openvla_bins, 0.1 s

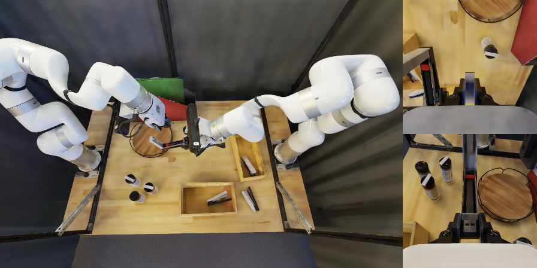R -67 42 780, -71 33 62, -10 -92 37, 23. L -141 -44 754, 31 36 88, -6 -92 39, 12. Camera 1002, 0 -43 -90

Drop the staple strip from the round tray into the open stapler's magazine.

128 128 128 128 128 128 0 131 148 121 127 127 125 0
